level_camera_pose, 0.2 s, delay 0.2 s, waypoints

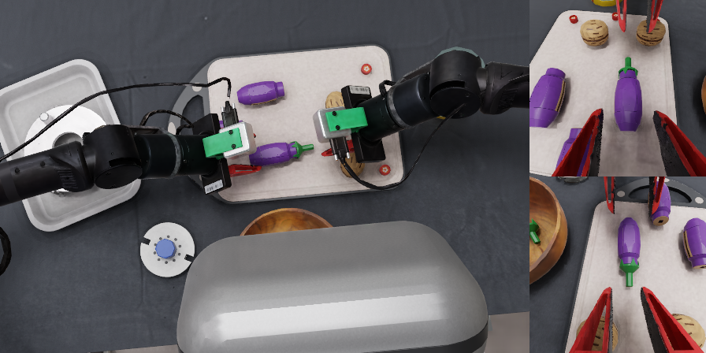R 97 965 219, -64 76 -14, -21 0 98, 25. L -23 976 204, 75 65 15, 20 0 -98, 44. Camera 1038, 0 99 17, 100 0 0
R524741305436576486479500598025 L494744301575565515520500402044

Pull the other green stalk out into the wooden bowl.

R524744306436576487480500598026 L496745301575564515520500402044
